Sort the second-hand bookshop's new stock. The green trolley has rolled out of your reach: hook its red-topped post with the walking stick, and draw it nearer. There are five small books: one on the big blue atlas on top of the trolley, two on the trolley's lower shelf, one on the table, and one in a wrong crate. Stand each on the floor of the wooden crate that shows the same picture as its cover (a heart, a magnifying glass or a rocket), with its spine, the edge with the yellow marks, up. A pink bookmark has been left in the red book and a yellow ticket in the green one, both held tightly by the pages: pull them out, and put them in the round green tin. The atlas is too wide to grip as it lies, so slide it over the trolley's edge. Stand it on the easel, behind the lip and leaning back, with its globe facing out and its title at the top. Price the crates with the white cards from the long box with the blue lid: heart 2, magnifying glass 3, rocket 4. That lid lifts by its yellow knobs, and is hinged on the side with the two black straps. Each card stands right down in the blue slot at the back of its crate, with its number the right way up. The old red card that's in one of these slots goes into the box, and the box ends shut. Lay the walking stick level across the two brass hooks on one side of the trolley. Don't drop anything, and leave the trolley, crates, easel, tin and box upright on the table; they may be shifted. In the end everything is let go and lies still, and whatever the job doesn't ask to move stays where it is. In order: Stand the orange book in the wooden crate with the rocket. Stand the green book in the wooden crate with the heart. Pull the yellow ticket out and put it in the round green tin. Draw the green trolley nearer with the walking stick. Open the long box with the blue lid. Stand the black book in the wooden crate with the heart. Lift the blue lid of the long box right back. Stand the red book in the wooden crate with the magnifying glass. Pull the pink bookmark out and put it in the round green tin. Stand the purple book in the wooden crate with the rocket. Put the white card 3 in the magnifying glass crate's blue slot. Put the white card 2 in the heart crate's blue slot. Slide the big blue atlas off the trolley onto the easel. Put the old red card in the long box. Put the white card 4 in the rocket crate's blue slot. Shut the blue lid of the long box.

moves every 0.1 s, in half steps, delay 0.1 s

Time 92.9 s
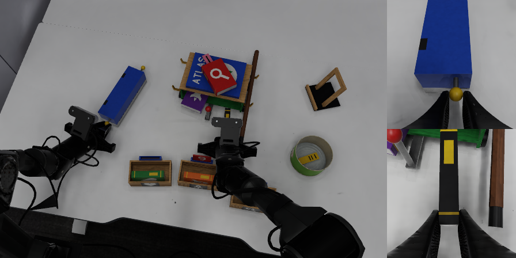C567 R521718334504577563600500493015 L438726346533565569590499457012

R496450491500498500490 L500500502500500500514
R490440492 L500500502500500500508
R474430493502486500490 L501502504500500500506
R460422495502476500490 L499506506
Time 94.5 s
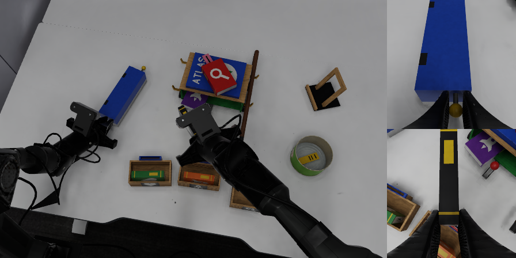C567 R501685321472583549585498553015 L440724349535562570589500455012

R451474489500454510490 L497512494496500501489
R449480491500454510490 L495512495
R448490496502454512490 L497512494
R451496499502454512490 L497512494
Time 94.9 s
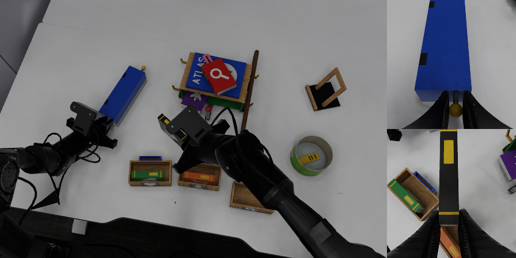C567 R494682317457582537567502574015 L440724349535562570589500455012

R452504503504454511490 L497512493
R452508505504456511490 L497512494
R454520507506456511490 L497512494
R457528510507456513490 L497512494
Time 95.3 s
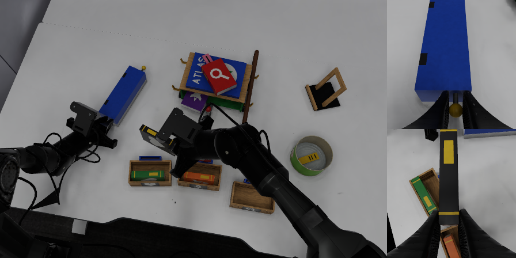C567 R487685315446581523545504589015 L440724349535562570589500455012

R460546514508456511490 L497512494
R462560515508456511490 L497512494
R472568511507462507490 L497512494
R479566510505470505490 L497512493
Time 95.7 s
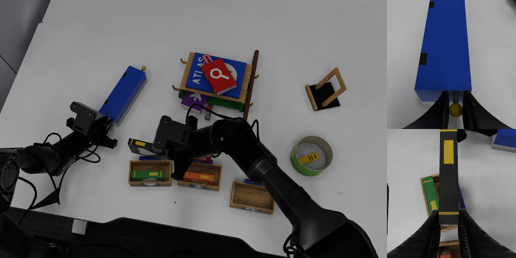C567 R481694315438578510520504598015 L440724349535562570589500455012

R486556511505478503490 L497512493
R490548510503482504490 L497512494
R492530512503490504490 L497512494
R494524511503494504490 L497512493
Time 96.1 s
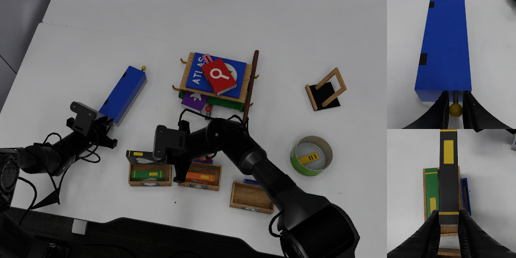C567 R479704315438578502505502600015 L440724349535562570589500455012

R496520511501496504490 L497512494
R496520511 L497512493
R498522511500498502490 L497512493
R498520511 L497512493
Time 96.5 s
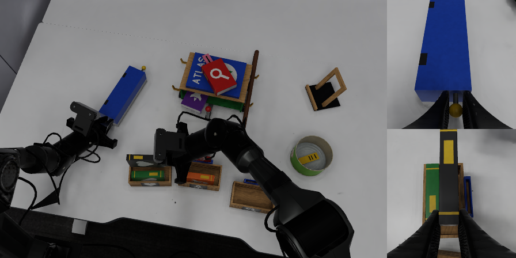C567 R479707314437578499500501600015 L440724349535562570589500455012

R498520509500498502490 L497512494
R498520511 L497512494
R498518511 L497512493
R500514510 L497512494
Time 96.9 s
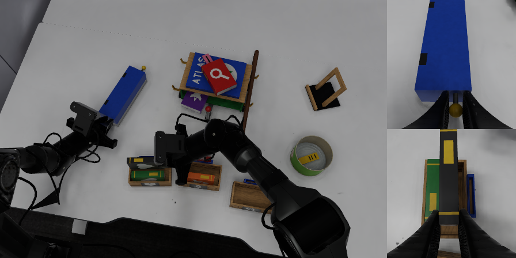C567 R479710314438578498497500600015 L440724349535562570589500455012

R500508512 L497512494
R500506512 L497512493
R500506512 L497512493
R500506512 L497512494
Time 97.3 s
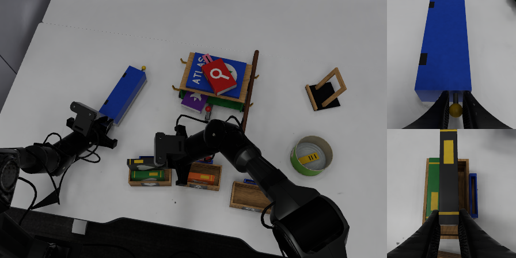C567 R479710314438578497496501600015 L440724349535562570589500455012

R500504510 L497512493
R500502508 L497512493
R499502504 L497512494
L497512494
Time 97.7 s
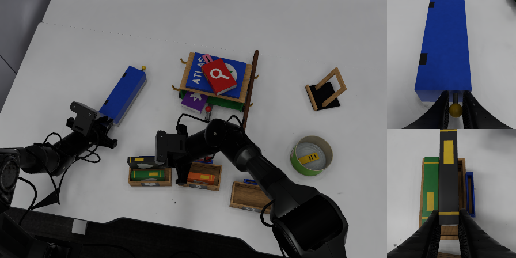C567 R479711315437578498498501600015 L440724349535562570589500455012

L497512494
L497512493
L497512493
R500504500 L496500499
R500510502 L493490503
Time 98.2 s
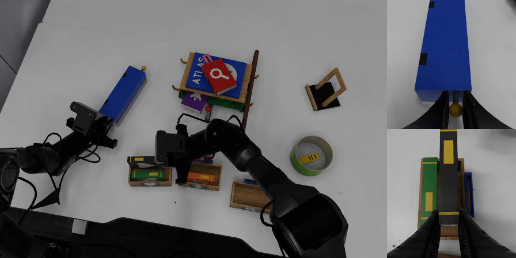C567 R479711315437578498498501600015 L440724349535562570589500455012

R502524502 L483480507
R503536504 L473468509496498503490
R502546502 L462464513
R502548502 L455464519
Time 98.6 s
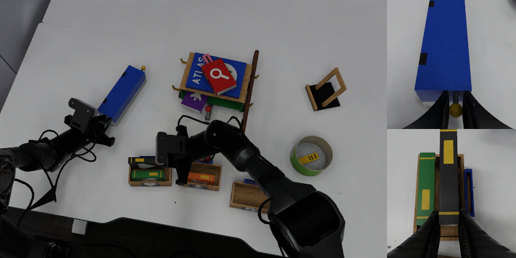C567 R479715315437577498498501600015 L438722350536565567589499454012

R502542500 L450468526
R502532500 L452470527504496499490
R502518500 L466472525506496499490
R502512500 L474480523507496497490
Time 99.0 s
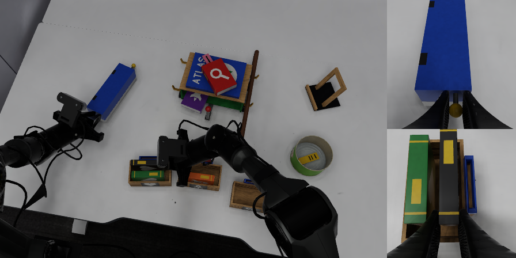C567 R479722316437578499499500600015 L431721352534567566589499455012

R502510498 L478484523507498497490
R502510498 L480486522507498497490
R502510498 L481488520507498497490
R502508498 L487488517507498495490
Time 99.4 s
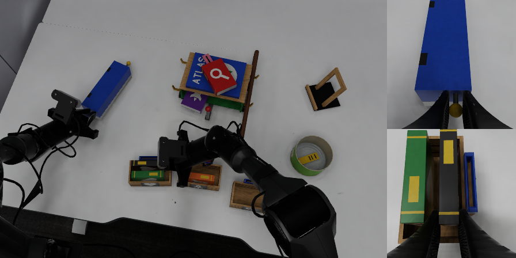C567 R479723316437577499499500600015 L428721354534567567589500455012

R502506498 L487490515506498497490
R502504498 L487494515506498497490
R502504498 L485496515506498499490
R502504498 L486494513
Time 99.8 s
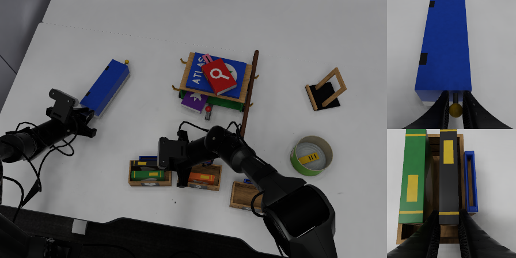C567 R479724316437577499499500600015 L426722355535566567589499455012

L490492510
L491492508
L491490508
L491490508
R500500500500500500514 L491490508504496497521
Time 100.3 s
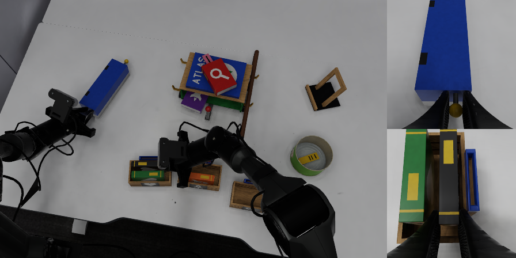C567 R479724316437578499499500600015 L426722355535565567589500454012

R500500498500500500505 L493492507504498497521
L497492507502498498515
L504494501
L508496499
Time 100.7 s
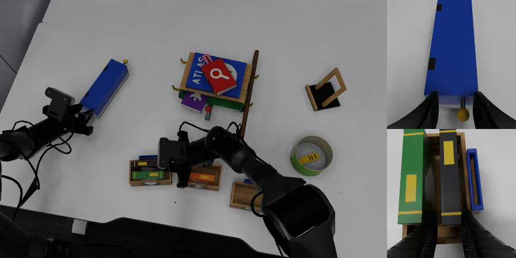C567 R479724316437577499499501600020 L424721357534565569590500456032

L508498499
L506498499
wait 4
R500482500 L501502494
R500466498 L498504488
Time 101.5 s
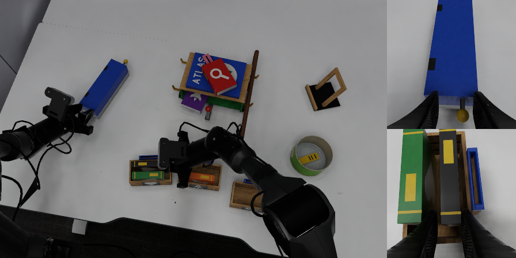C567 R479724316437578499499501600020 L424721357534564569590499457032

R500450498 L498508480500504502500
R499442496 L496514470500506502500
R498452502498500502500 L496518476
R500464508500502502500 L497520484
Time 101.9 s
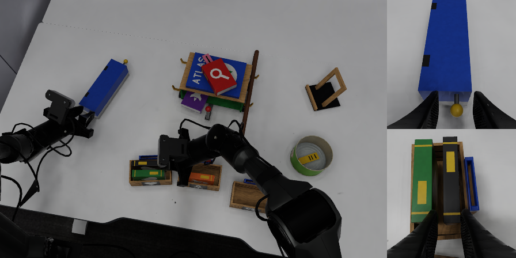C567 R480718316437578499500501600020 L425722354536564568589499454032

R506468531503516507509 L499522494
R516464554506528511509 L499526496
R526458572509538515512 L499524496
R533458577509542517508 L497520494
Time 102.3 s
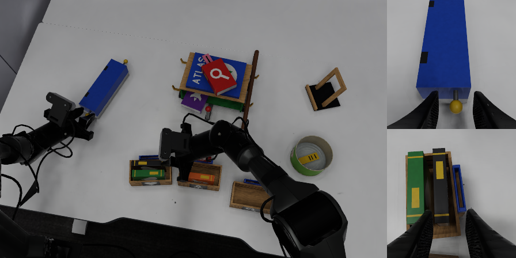C567 R481714320434575505507499600030 L424723354536563569588500453032

R538460574509542517510 L497516494
R542460571509542515507 L499514494
R548460568508540513510 L499514494
R551460566508540513508 L499512494
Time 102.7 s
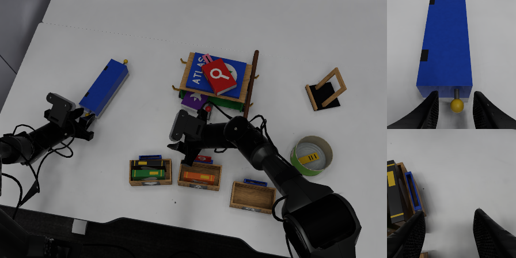C567 R487708331432569524531497595043 L424724354536563569589500454032

R557462563507540513511 L499510494
R558464560506540511507 L499508494
R562466558506540511510 L501506496498500500488
R563468555506540509507 L500502498500500500488
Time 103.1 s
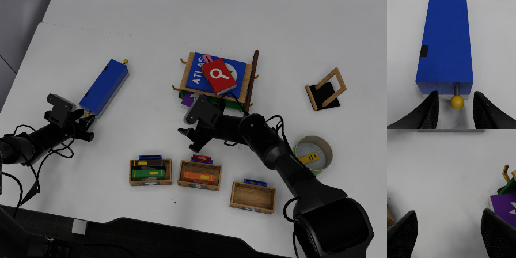C567 R496703341435564541551496586057 L424725354536564568589500454029

R567472553506540509510 L500500498500500500474
R569474552506540509507 L500500500500500500480
R572476549504540509510 L500500500500500500488
R572480545503540507508 L500500500500500500489
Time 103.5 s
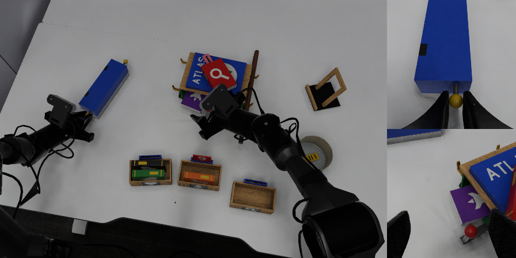C567 R506700349443560556569497572070 L424725354536564568589500454012

R551484533503528506500 L500500500500500500489
R544488526503524504508
R541490523501522504507
R541492521501522504500
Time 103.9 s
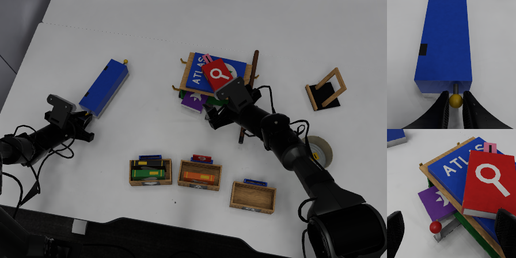C567 R515699355453558566580498560081 L424725354536564568589500454012

R536490518501520504500
R527490513501514504500
R521492512500512502505
R518494511500510502505
